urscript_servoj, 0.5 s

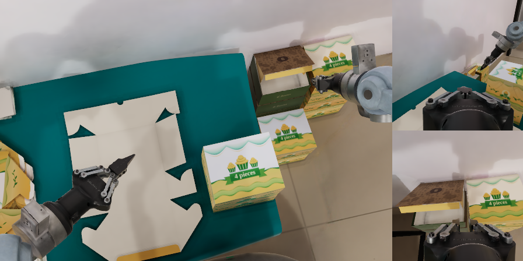R joints -17 34 -48 79 96 -19 20, 543 -346 322, 50 9 -86, -3 -99 -12, 19. L joints 83 -59 -37 -112 -15 9 49, 382 128 525, 54 -77 -34, -82 -58 0, 0. Camera 116 58 1401, 32 -7 -95, -21 -98 0
servoj([-0.2943, 0.5867, -0.8355, 1.3703, 1.6759, -0.3390, 0.3518]) # right
rq_move(209) # right
servoj([1.4481, -1.0371, -0.6408, -1.9517, -0.2691, 0.1588, 0.8602]) # left
rq_move(255) # left

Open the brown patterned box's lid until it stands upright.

servoj([-0.2965, 0.6218, -0.8414, 1.3204, 1.6629, -0.3313, 0.3317]) # right
rq_move(206) # right
